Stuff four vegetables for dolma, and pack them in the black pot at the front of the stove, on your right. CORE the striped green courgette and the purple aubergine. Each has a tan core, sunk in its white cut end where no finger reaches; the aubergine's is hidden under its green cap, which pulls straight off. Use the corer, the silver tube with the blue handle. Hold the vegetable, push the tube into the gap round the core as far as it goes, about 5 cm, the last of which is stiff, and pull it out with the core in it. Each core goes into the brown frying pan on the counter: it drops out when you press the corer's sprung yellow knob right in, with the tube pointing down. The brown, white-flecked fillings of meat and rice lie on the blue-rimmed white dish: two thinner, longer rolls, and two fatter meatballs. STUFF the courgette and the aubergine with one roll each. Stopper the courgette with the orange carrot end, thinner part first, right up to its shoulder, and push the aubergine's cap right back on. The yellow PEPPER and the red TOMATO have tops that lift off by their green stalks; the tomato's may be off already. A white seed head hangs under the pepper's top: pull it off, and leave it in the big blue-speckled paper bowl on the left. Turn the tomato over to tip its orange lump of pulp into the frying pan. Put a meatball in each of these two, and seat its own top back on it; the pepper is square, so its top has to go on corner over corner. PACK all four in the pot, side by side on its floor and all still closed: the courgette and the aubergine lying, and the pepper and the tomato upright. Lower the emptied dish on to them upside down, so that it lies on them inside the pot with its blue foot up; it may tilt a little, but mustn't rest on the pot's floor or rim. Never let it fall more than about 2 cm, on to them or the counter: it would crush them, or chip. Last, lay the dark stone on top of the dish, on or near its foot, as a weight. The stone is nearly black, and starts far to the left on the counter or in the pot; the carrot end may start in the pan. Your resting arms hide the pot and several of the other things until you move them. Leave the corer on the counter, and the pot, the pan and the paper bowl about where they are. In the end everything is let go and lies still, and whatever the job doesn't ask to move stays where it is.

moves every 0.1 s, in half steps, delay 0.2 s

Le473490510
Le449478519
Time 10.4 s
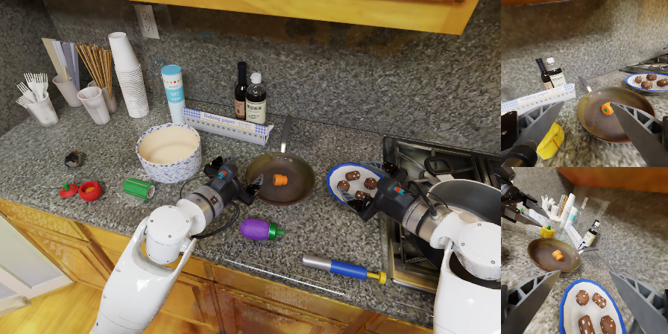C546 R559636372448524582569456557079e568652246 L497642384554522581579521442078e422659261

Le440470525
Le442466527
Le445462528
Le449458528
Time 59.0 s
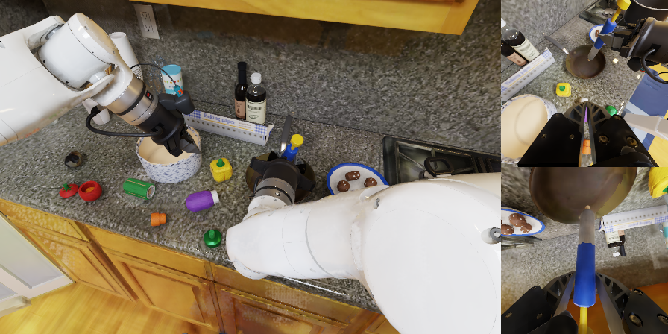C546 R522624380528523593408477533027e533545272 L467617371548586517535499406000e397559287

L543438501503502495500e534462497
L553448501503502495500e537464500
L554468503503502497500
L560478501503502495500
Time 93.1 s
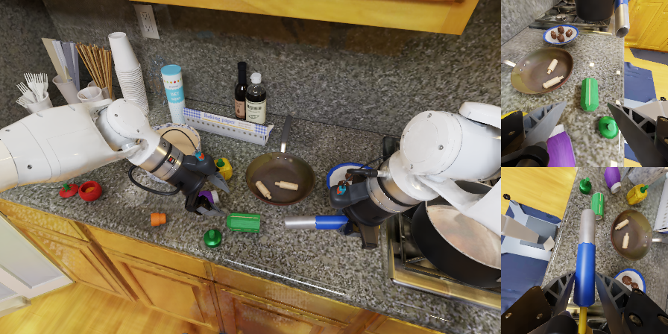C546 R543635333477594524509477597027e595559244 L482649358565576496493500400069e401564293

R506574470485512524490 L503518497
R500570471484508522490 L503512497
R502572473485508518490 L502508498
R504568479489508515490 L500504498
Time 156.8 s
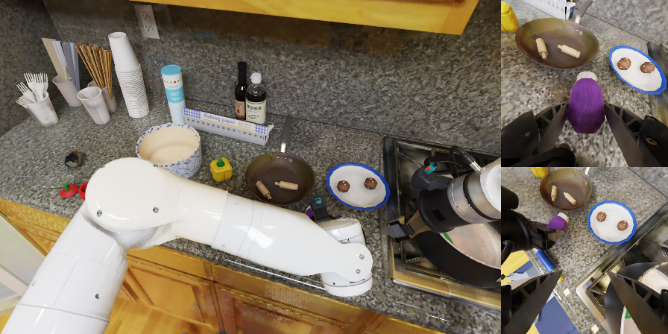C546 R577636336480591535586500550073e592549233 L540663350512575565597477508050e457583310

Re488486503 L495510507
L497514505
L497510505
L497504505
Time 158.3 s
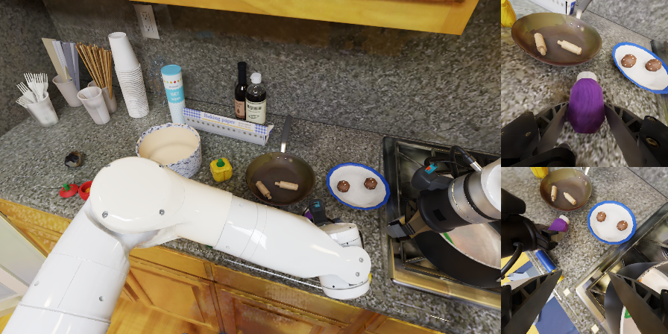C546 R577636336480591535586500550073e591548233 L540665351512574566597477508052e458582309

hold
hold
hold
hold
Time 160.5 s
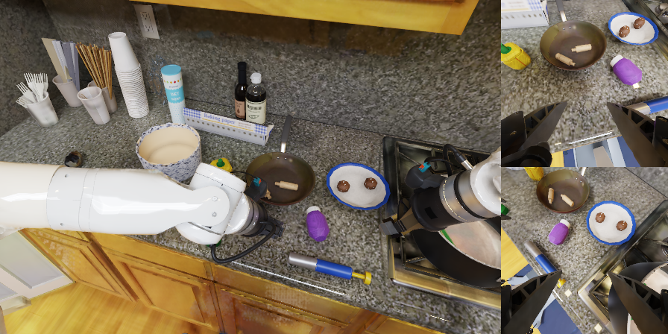C546 R573637338483592536590500544073e588546235 L502652345530586541585496447067e405571300

R431526511493516497500 L430494499494532511500
R430526509493516497500 L433494500494530511500
R432526509493518497500e436472547 L437492501494528510500
R436524508493516497500e432474544 L443492502493528508500
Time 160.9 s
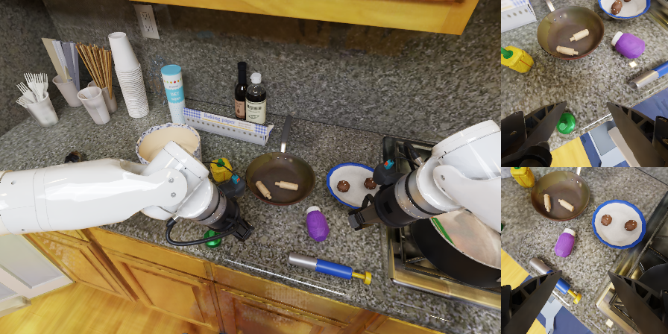C546 R559641341489593535596500528073e579541243 L486651344531591528566501425067e394572292

R446524508493514495500 L443494502494526510500e500424463
R450522507493512495500 L437496503496522511500e503436469
R455516508495512497500 L442496506496518511500
R472510504498506498500 L466498503497510507500
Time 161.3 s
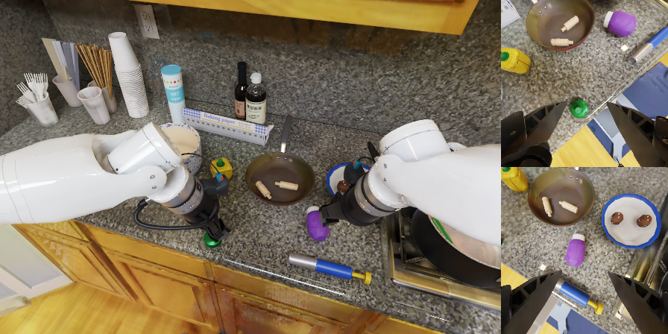C546 R548644343494594533599501517073e569537250 L477650343531593518551500414067e391568287

R480514502498504498500 L478500501498508502500
R479516507498506498500 L477502499498510502500e509468486
R476516503498504498500 L478502503498508502500e515456486
R486516503 L480506504499504504500
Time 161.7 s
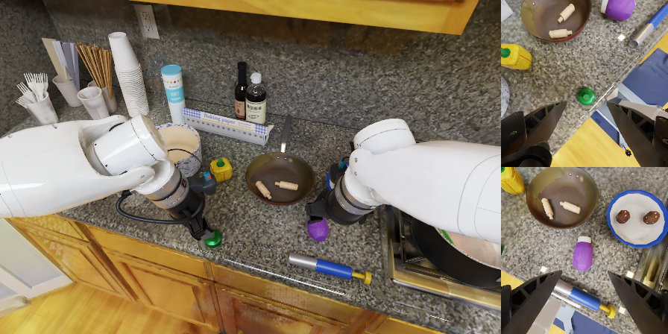C546 R543646345497595532599500511073e563536254 L470650343529595514542500409067e390564284

R492518502 L491512504
R494518501498502500500 L497514503500502502500
R494516499 L496514501e522468497
R496516501 L500512500e528462496
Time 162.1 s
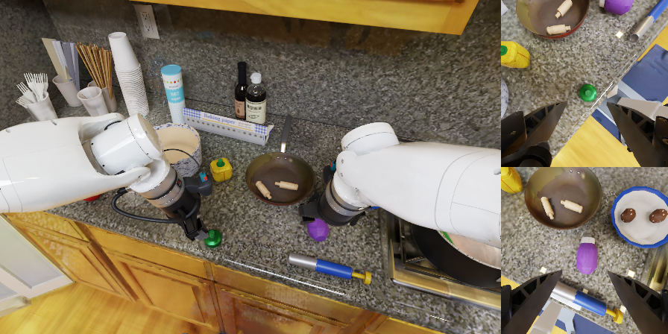C546 R540649345498595531600500509073e560537257 L468652344527595512539501408067e393558283

R498518500e515514511 L493512504
R498512500e516512507 L496508501
R496506499 L500504498e506492501
hold
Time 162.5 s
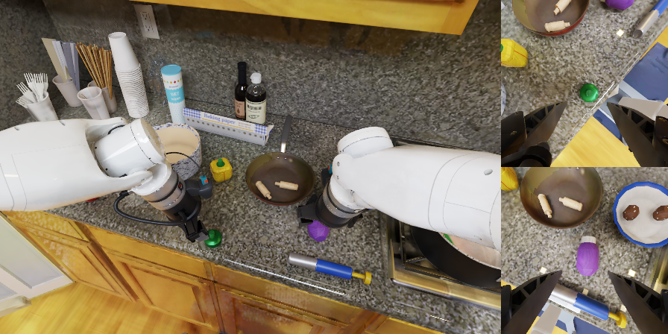C546 R540652346498595531600500508073e561538258 L468654344527595512539501408067e396555283

hold
hold
hold
hold
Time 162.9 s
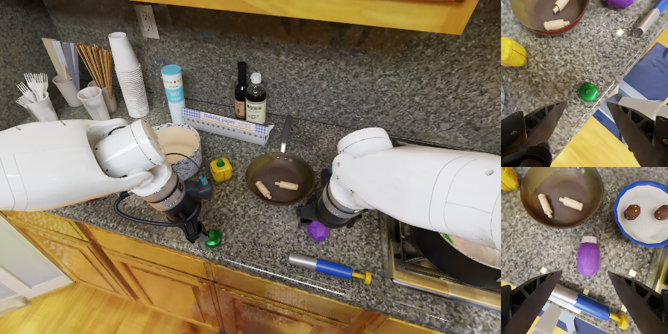C546 R539652346498595531600500508073e562539259 L468654344527596512539501408067e397554283

hold
R503514505 L504512501
R507526513500502500500 L508524500498498500500
R507542521 L514542499
R509556523500504498500 L519550502500498500500e532496526
R508556517 L515546503e533492521
R504548509e519538529 L504540501
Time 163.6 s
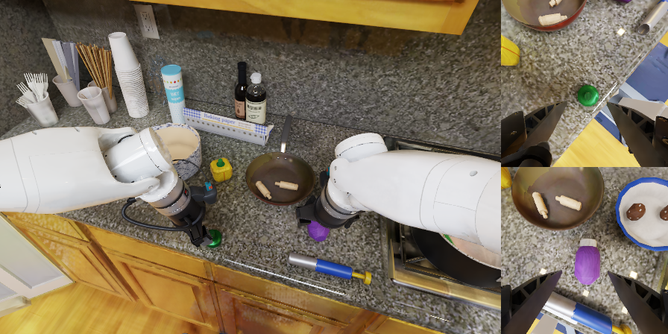C546 R540657349498595532600500507073e562542262 L470660345527595512540500408067e399555286

R502534510e523532520 L502530502
R495526507 L503522503
R499512504500500502460 L503510503500500500460
R500504502500500502460 L502502502500500500460
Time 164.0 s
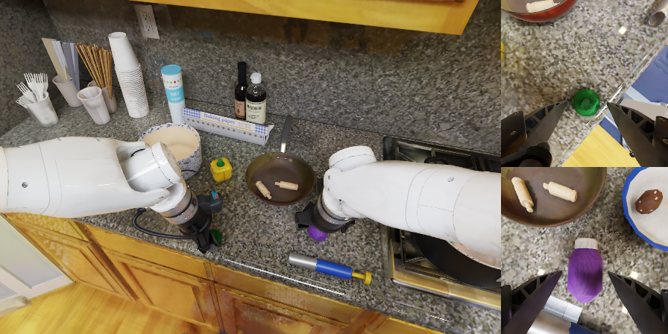C546 R541666352499595531600499506073e564548268 L472667345527596512540500408067e403555289

R498500502500502500460 L503498503500500500460
R498500502500500500460 L503500503500500500460
R500500502500500500460 L502500502500500500460
R500500502500500500460 L502498500500500498460
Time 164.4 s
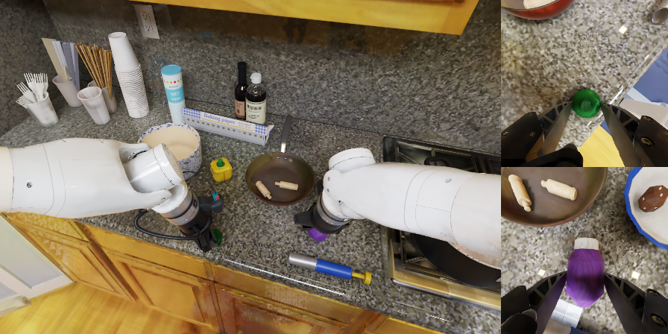C546 R541667352499595531600499506050e564549268 L472668345526596512540500408045e404555290

R500484502 L500498500
R500466500
R497450505505492503490
R495444505510484506490e537488465
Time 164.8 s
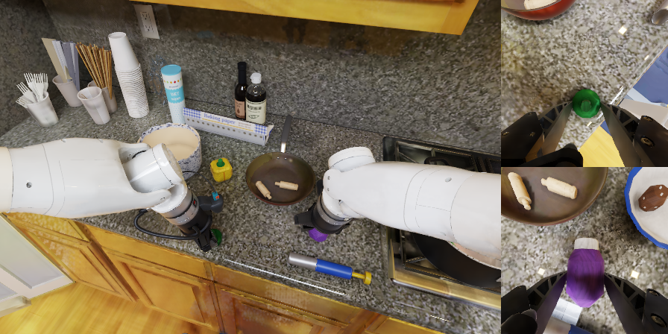C546 R541666351499595530600499507050e565549268 L472668345527596512540500408045e404555290

R494462501514476507490e555500461 L502482500e507484492
R492480500517470511490 L502466502e507476486
R492492493515468511490 L515448505503506493490
R494492493514468509490 L528440506505512487490
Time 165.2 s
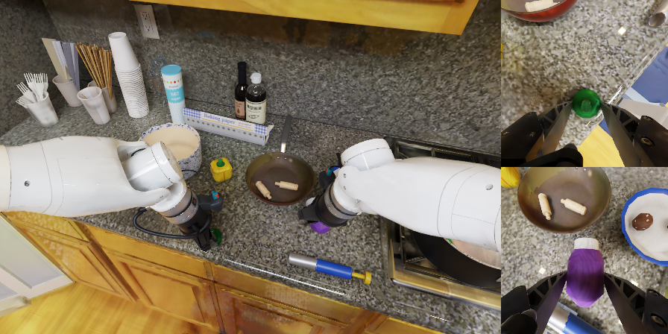C546 R540658352491593536598501521050e571547262 L472666345527596511540500408045e404554289

R499496496508482507490 L520458508504508489490
R499496496508484507490 L532468507505514485490
R495494497514472507490 L551468507507522476490
R498496492514468509490 L559464508508524472490
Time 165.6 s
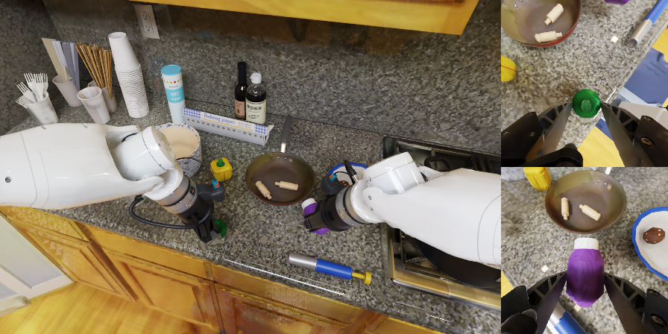C546 R538656351478589541591504540050e580550257 L477657345535593511533499406045e402552286

R498498492514468509490 L557468506506524472490
R498498492514470509490 L557468506506524472490
R501498494512470510490e534530486 L557466508506524472490
R501498494512468508490e531534491 L557466508506524472490
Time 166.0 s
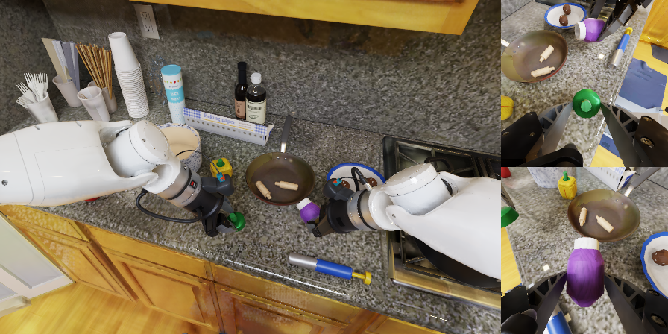C546 R536655351462582544579503562050e586554253 L489650346555583507515499401045e400555287

R497496497514468509490 L555466510508524472490
R497494497514470509490 L553468509506524472490
R499496496514470509490 L551470507505522474490
R499498496514468509490 L547474508505520476490
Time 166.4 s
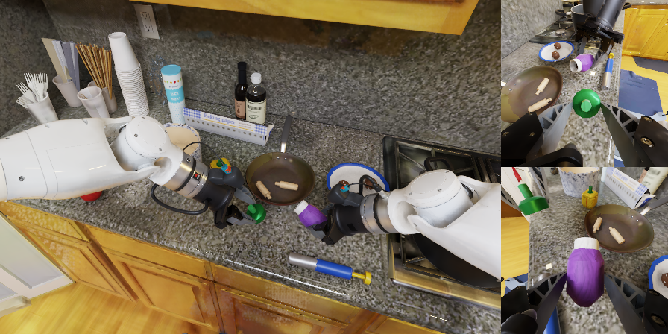C546 R535654349447575540561500579050e591559252 L501643347572569499496503400045e400560291

R499500496512470508490 L542478507506518480490
R502502500507484505490 L524488507504510489490
R500500498509482504490 L523494503502506491490
R495496495511476506490 L527496502500506492490
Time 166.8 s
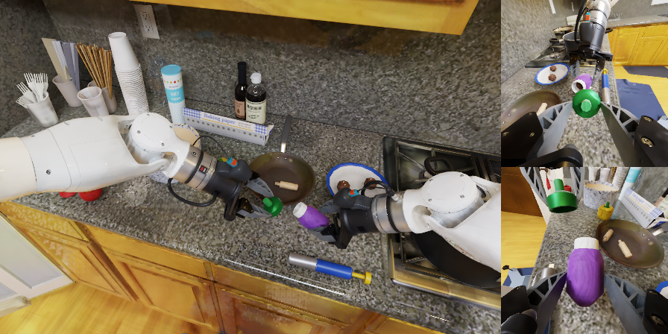C546 R535653348434567534542495591050e593565254 L510638348581558490482509402045e404565296

R500500500507482505490 L525498501501506494490
R498500498505484503490 L519500502
R498498498507486503490 L515504501
R498500500507488503490e504520507 L516504501
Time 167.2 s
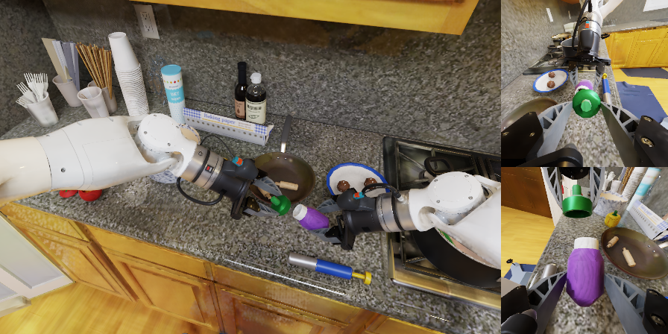C546 R534652347427562528528490595050e593568257 L514637348583554488479510403045e407566298

R498500498505490503490e504520507 L515504501500500498490
R498498500503492503490 L513504501
R500500500502492502490 L513506503
L511504502
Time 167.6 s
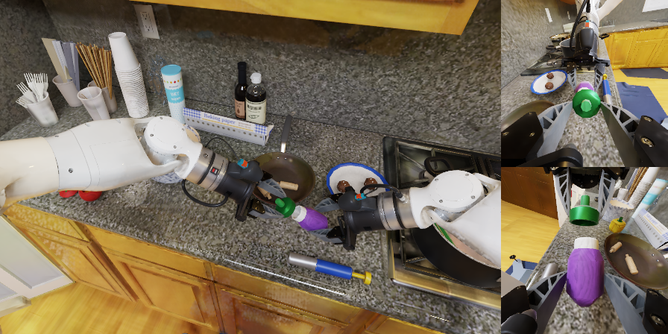C546 R533652347424560525521487597050e593571258 L516639348583554487479510403045e408567299

L506500501
L504498501
L502498502
hold
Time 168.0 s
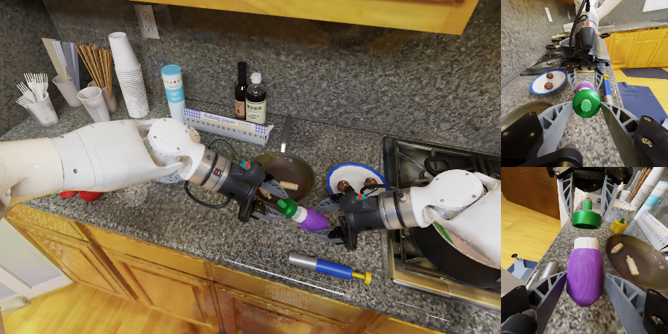C546 R533652347423560524519486597050e593572259 L518639348583554487479510403045e409567300

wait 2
L510502500502500498490
L518506500503502495490
L520508498
L515508501502500500490
L513506501
L512508497
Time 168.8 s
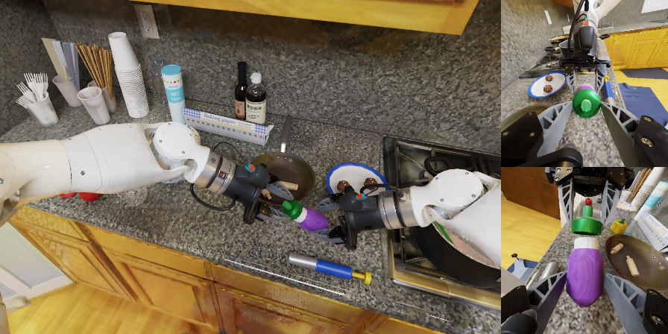C546 R533652347423560524519486597050e592572259 L521640348584552488478512403045e411568301

L505514497500502498490
L498514498501502496490
L494512501501500494490
L496506501498498490490
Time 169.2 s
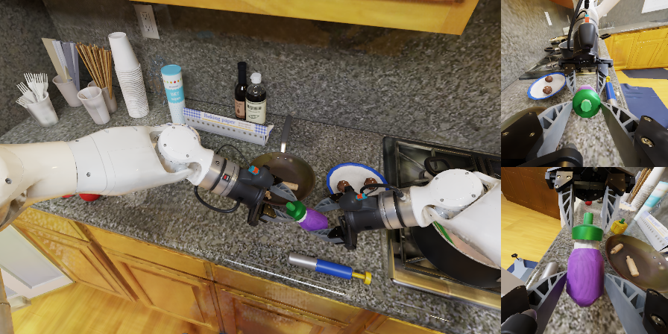C546 R533652347423560523519486597050e592572259 L523642347585551487478514403045e411570302

L500506500497500484490
L502506500497500478490
L500506500497500478490
L500506500498498480490
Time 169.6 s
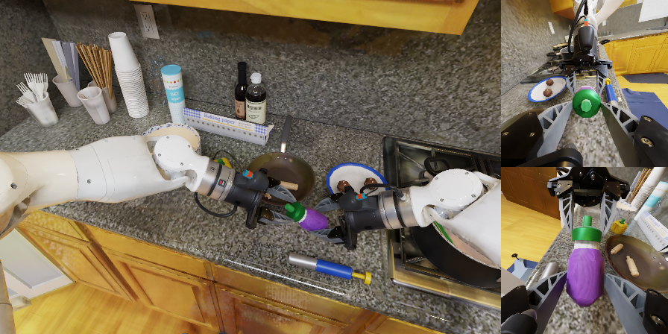C546 R533652347423560523519486597050e592572259 L523643347591540487479515403045e410574303

L500504500499500486490
L500504500498500492490
L506504501
L510508500
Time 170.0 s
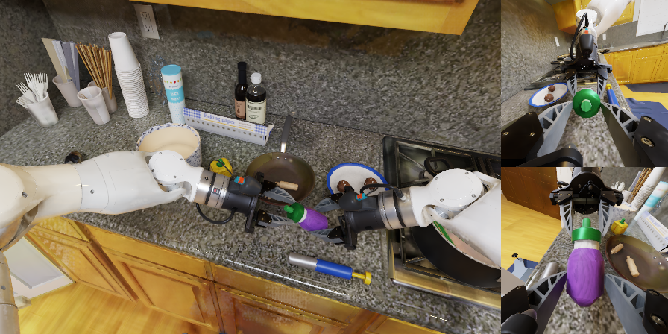C546 R533652347423560523519486597050e592572259 L523643347594530487481516403045e409580304

L512508499
L512506499
L512506499
L510504500
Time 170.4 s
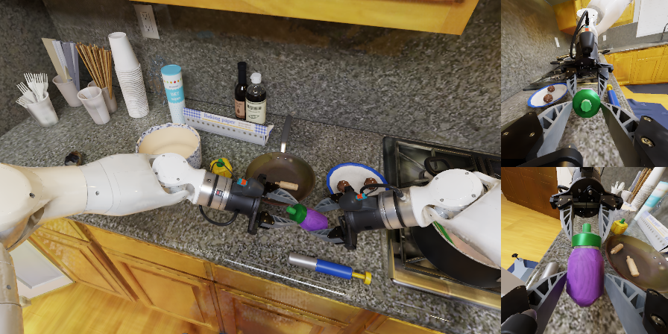C546 R533652347423560523519486597050e592572259 L525645347595530487482516403045e410581305

L507504496
R495498497 L505502497
R493498497 L503502497
R493498497 L503502495
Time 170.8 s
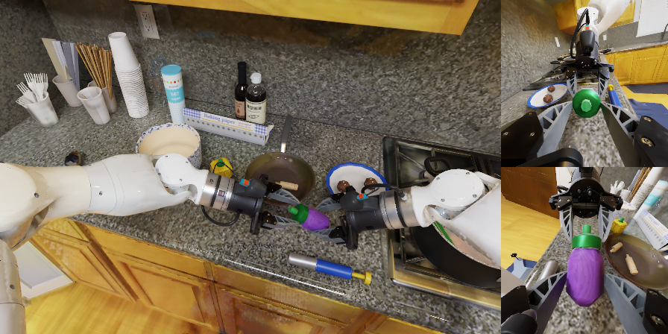C546 R534652347424560524519486597050e593572259 L526645348595530487482516403045e411581305

R493498497 L503502495
R493498497 L503502495
R493498497 L503502495
R493498497 L503502495
R493498497 L503502495500500500517
R493498497 L503502495500500500517
R493498497 L503502495498502500514
R495500497
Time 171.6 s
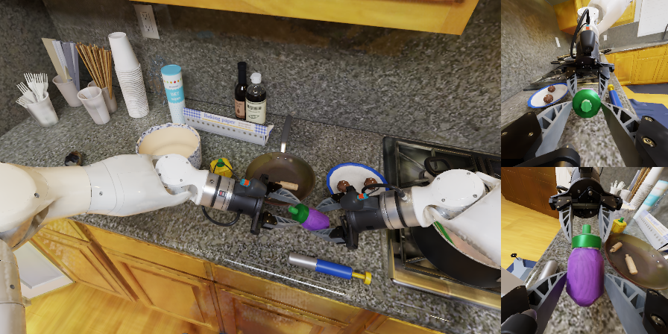C546 R534652348424560524519486597050e593572259 L526645348595529488482517403053e411581305

R497500497
hold
hold
L484492501
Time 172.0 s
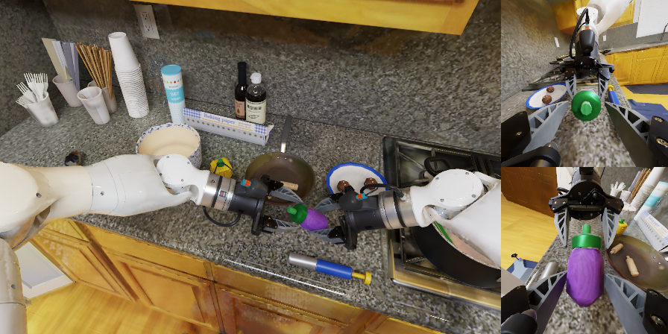C546 R533652347423560524519486597050e592572259 L527645347595529487481516403061e411581305

L470482504
R510486498498504498490 L456472514498490500500
R520474498498506498490 L448474515497484503500
R536454496497510497490 L460486515495480503517
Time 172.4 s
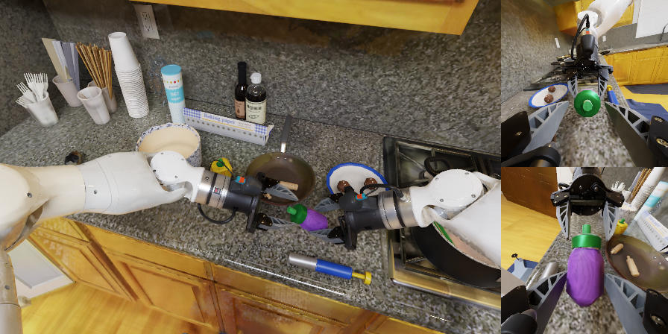C546 R533651347424560524520487597050e593571258 L521642349595530489484515402061e407580303

R547448492492514493490 L477498515493476504517
R546440494495514495490 L484504512491476504509
R548442496495516495490 L483504516491474504500
R554448492492516493490 L481504518491472504500
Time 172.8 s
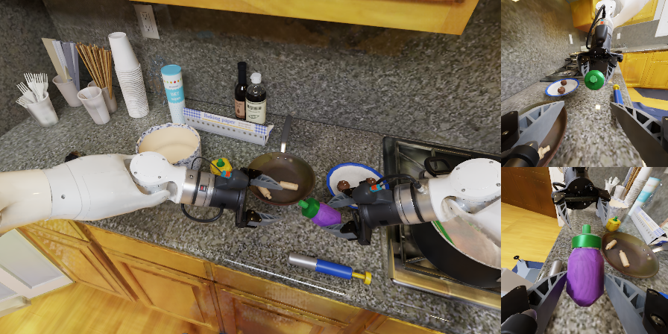C546 R540644345427563526526490596050e595567253 L515641352595532502498511401077e400577298

R542458495495512495490e513492466 L484504512493478504500
R544462495495514495490e513496466 L482504512491476504500
R554462492493516495490 L478506521489466505500
R559462491492518493490 L476506522487464505500
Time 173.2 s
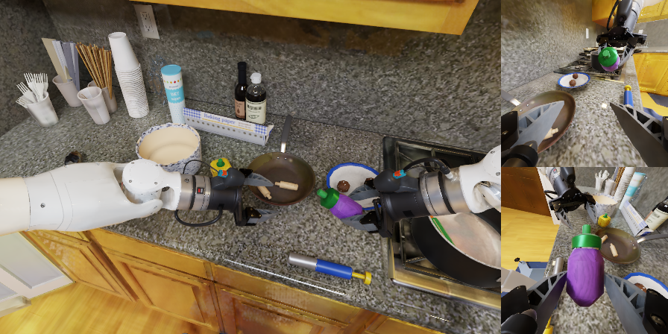C546 R551634343434568530537495593050e597563245 L511642357591536520520504402077e394575293

R566468492492520492490 L480506519487466505500
R570474491492520490490 L478504521489464505500
R572478491490522490490 L478506519489464505500
R571484489490522492490e507500476 L478506519487466505500
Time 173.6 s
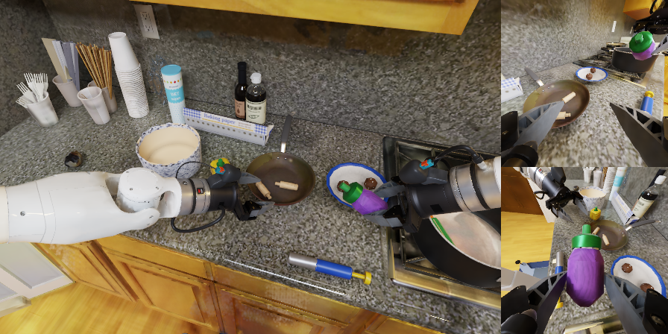C546 R563628341442574533549499587050e598561239 L506643364581542541547496412077e391574290

R573488488490522492490e509504477 L480502521487466507500
R572492491490522492490 L480500523489464506500
R570494491490522492490 L482500522491466504500
R573498488490522490490 L482504520489466505500
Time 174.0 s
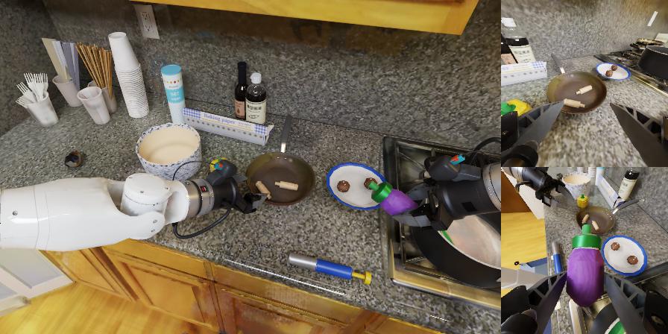C546 R575626338450579535561503579050e598560236 L500645369567549555567491426077e391572289

R573498488490522490490 L480504523489464506500
R573498488490522490490 L482504522489466506500
R573500486488522490490 L480502523489466505500
R573500486488522490490 L478502529489464505500
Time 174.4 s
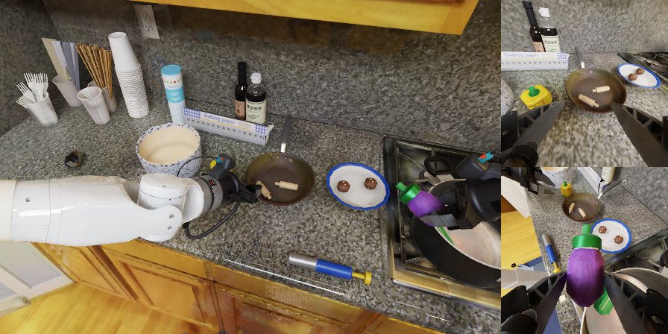C546 R589626336461585535573505569050e598559234 L495646374548557567585489448077e397569293

R573500488490522490490e499502506 L478502529489464506500
R571500489490522490490e500502508 L478502529491464506500
R565500488490520492490 L478500529491464504500
R561502487488518492490 L476502530489462505500
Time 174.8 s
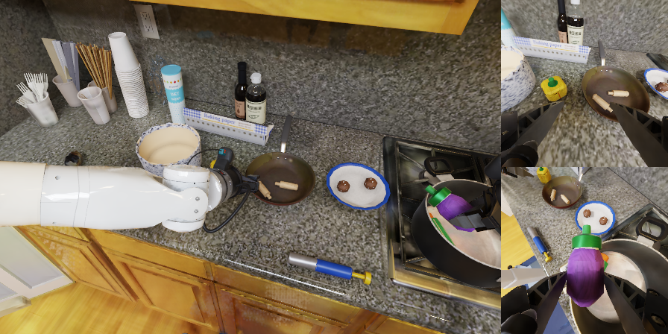C546 R605626333473590533584505554050e597557235 L490648379524566571597489477077e407566298

R561504487488518492490 L476500532489462506500
R555506490490516492490 L478502531489464506500
R551506489490516494490 L476502532491462504500e549520526
R543504491490514494490 L474502530491462504500e547530527
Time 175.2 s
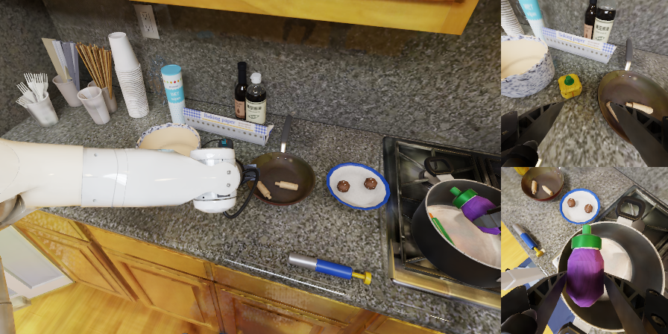C546 R615625331480593530589505544050e596557238 L485649384504572569600492502077e417565302

R541504491492512493490 L477506527489464505500
R523504493495506497490 L487502517493478504500
R523506493495506497490 L489502515496484501500
R525504493495508497490 L483508516495482503500e523526513
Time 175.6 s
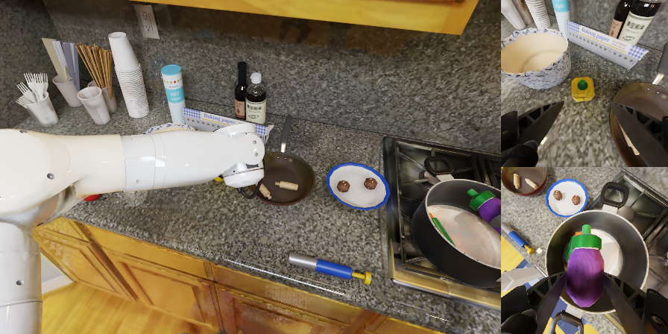C546 R622626330485595527593504537050e594556241 L481650389485577562596497527077e427569307

R519504494497506497490 L488506511497486503500e515526511
R513504495 L497510507498494498500
R509504496498502498490 L497512507
R511502495e492494510 L495514507500498500500
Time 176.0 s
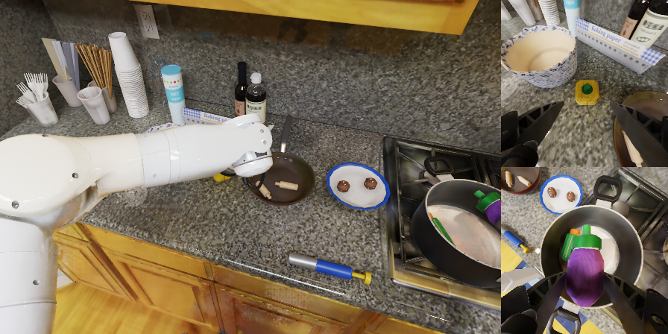C546 R625626329488596526594503534050e594557243 L479651391478579558593499537077e431573309

R511502495e490492510 L495512505
R510502498 L495512505
R506500499 L495514505e501520506
R504500499 L495512503e501518504
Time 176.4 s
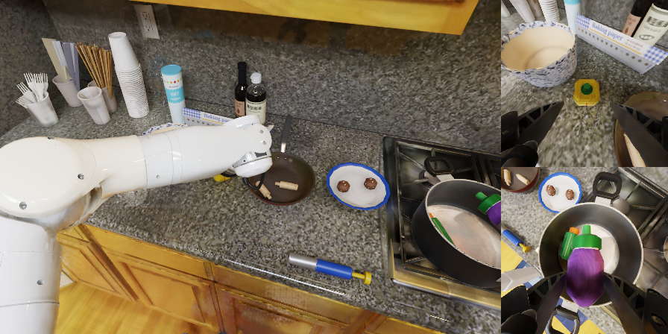C546 R626626328488596525594504533050e593556244 L479653392478579557593499537077e432574309

R504500499 L496506499
R504500499
R504500499
R504500499
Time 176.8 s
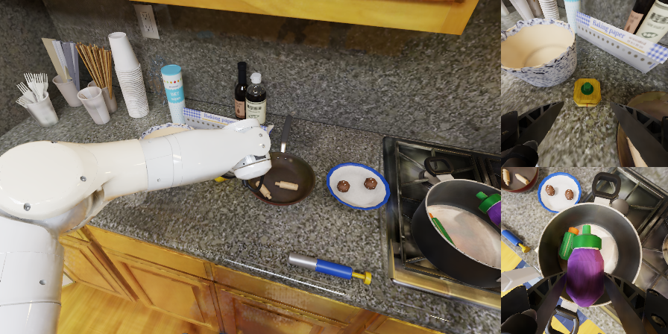C546 R626626328488596525594503533050e593556244 L478655393478579558593499537077e431576310

R504500499
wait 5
R500514498498502500490 L500510508498498502500
R502530498 L497520515
R500554498 L492538520498496502500
R500570498 L486548528
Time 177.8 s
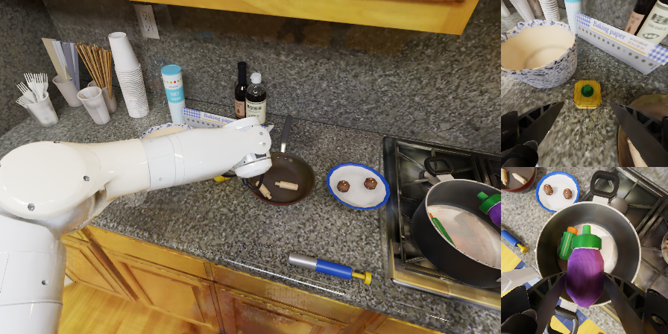C546 R627627328489596525595503532050e593556244 L478655394477579557593499538077e432577310

R495566497 L487546525
R495566497 L488534519
R494570501 L491526516
R496568499 L494522511
